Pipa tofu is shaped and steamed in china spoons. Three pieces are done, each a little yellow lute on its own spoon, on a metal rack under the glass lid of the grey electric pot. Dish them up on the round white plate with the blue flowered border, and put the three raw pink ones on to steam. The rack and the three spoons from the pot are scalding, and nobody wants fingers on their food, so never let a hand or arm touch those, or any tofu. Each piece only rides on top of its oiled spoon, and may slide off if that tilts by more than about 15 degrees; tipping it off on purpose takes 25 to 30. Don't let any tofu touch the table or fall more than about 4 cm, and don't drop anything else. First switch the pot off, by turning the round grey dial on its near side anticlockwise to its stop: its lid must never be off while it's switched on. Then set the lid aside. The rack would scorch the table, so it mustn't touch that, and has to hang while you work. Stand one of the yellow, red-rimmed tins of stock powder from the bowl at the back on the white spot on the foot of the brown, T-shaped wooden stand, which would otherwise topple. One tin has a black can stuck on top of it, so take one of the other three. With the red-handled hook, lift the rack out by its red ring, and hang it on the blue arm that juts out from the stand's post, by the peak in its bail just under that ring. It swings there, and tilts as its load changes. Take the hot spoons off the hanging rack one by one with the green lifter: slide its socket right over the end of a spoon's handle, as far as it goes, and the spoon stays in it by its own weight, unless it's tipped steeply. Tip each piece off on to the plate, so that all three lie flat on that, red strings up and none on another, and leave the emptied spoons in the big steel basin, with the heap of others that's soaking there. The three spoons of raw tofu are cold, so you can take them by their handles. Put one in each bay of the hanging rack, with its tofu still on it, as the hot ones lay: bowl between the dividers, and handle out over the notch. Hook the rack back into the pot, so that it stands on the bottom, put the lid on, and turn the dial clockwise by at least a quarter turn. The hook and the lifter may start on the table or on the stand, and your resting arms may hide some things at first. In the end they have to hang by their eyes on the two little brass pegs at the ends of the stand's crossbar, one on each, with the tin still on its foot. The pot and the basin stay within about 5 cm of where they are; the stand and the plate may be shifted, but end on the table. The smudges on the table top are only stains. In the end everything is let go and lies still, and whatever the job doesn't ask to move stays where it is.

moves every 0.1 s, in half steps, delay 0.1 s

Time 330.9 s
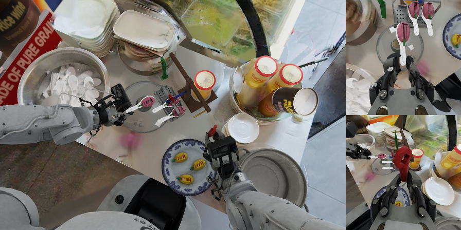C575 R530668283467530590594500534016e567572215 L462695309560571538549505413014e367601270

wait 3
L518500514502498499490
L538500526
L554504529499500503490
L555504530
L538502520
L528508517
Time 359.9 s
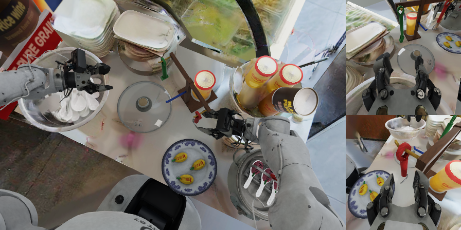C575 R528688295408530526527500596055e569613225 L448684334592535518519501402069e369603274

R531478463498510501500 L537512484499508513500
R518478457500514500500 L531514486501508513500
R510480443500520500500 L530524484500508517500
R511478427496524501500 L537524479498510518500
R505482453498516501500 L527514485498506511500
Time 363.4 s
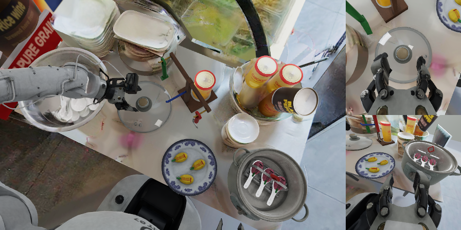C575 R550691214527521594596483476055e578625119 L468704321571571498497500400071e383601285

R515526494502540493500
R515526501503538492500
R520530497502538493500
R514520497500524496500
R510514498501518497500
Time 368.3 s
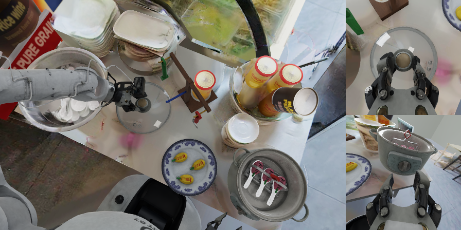C575 R555702214571512570570475433055e524648107 L472710318569572497498498400046e388604288

L513460446
L511472451
L511472451
L511468444
L512466436
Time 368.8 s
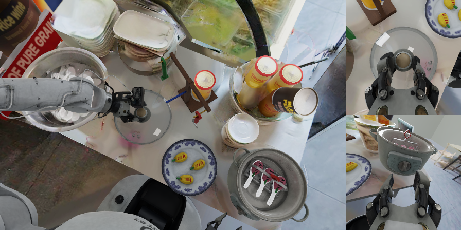C575 R555702214571512570570475433055e524648107 L473705307569572498498498400046e380601284

L521464438
L526464441
L529462437e478506481
L535462441e487506488
L545462444
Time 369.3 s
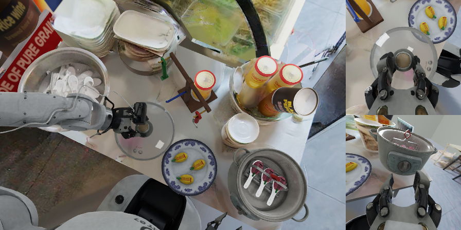C575 R555702214571512570570475433055e524648107 L477698291569572498498498400046e374601279

L547462445
L533474464
L534472466
L542468460502502499490
L554460445501506497490
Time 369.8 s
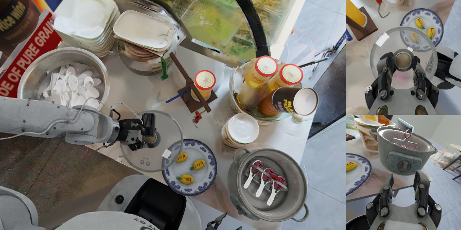C575 R555702214571512570570475433055e524648107 L486691279569572497499498400046e377601281

L536472467
L539476472501508497490e524504517
L552474469501510497490e539506528
L564468456500514496490
L542480469501510497490
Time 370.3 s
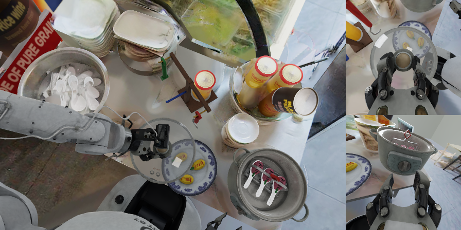C575 R555702214571512570570475433055e524648107 L498685270570571493492498400046e386601287

L541478473502506499490
L553474471502506499490
L566464460501510497490
L543476477501506497490
L546476485503504497490e537506513
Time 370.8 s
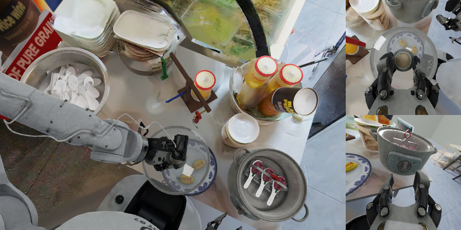C575 R555702214571512570570475433055e524648107 L508681263569572489487498401046e397600293

L559474486
L572466476
L546478486
L549480488501504497490
L561478485
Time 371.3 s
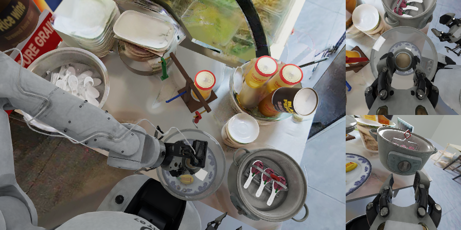C575 R555702214571512570570475433055e524648107 L520676259569572489486498401046e409601296

L575470482
L548480490e540512504
L548480490e539516502
L561480487
L576472481502500495490
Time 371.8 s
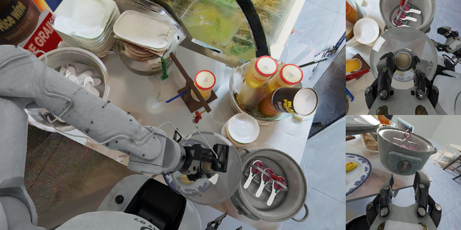C575 R555702214571512570570475433055e524648107 L533672256568572488485498401046e422603297

L550480489
L549484488
L563488486
L578482481
L550486489
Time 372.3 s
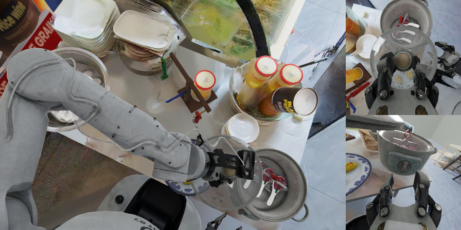C575 R555702214571512570570475433055e524648107 L550669252569571489485499401046e438604296

L550490489e539518489
L563494486e552522484
L578490479
L551492487
L549494488
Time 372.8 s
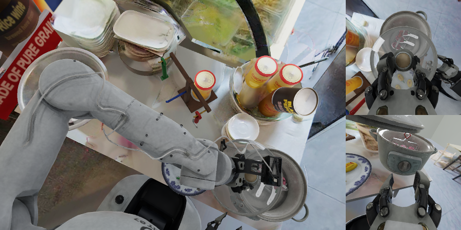C575 R555702214571512570570475433055e524648107 L563669249569571489485500401046e451607291

L563496484
L572492481
L547492488
L539494491
L541496489e529516480
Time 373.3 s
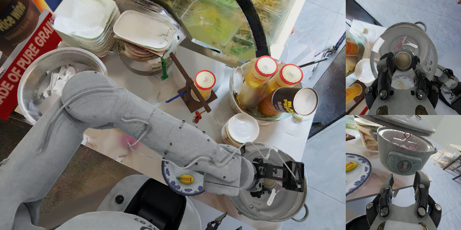C575 R555702214571512570570475433055e524648107 L574669246569571489485500401046e461608286

L542494486e528516478
L534494489
L528494494
L521494494
L519494493
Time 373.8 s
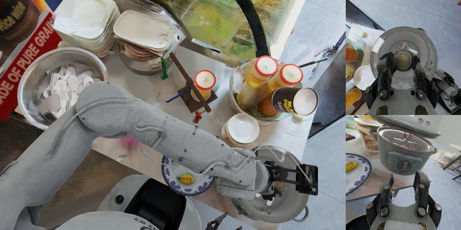C575 R555702214571512570570475433055e524648107 L582670244569571489485500401046e467611282

L519494493501502497490
L519494493
L518494495
L517494494
L511494496
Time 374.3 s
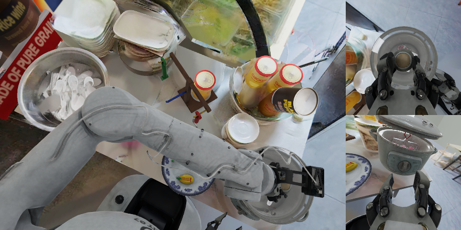C575 R555702214571512570570475433055e524648107 L586670243570571490485500401046e470611280

L507494495
L504494499
L503492497
L503492497
L503492497
L504492499
L504492499
L504494499
L504494499
L505510496
L505522496
L502526495
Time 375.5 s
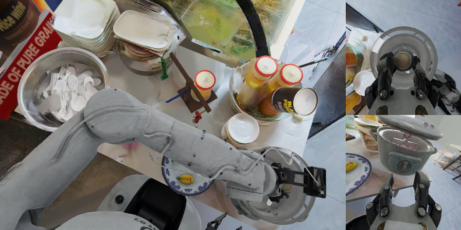C575 R555702214571512570570475433055e524648107 L587671243570571489485500401046e470612279

L503520497
L503514497
L502514495
L502510495
L501512497
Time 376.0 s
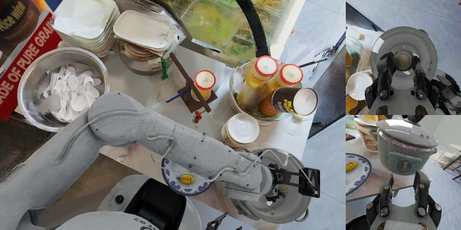C575 R555702214571512570570475433055e524648107 L587676242570571489485500401046e471614278

L502512499
L501512497
L503504497
L503500497e501510497
L503498497e499510498
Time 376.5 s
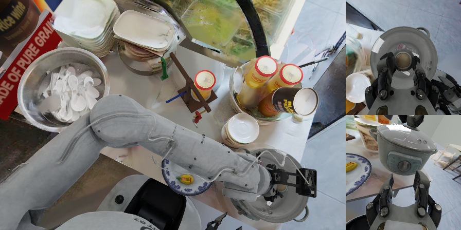C575 R555702214571512570570475433055e524648107 L587679243570571490484501401046e471616277

L501496497
L502496499
L502496499
L501496497
L502496499
L502496499500498500521
L502496499500498500521
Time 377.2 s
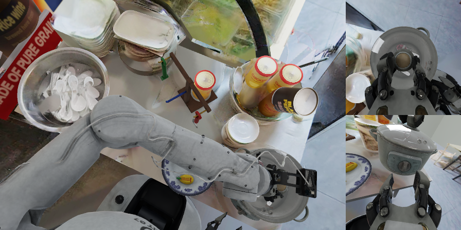C575 R555702214571512570570475433055e524648107 L587679243570571490485501401047e471617277

L501498497500500500518
hold
hold
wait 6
R511502511 L487478501
R523502521 L474456504
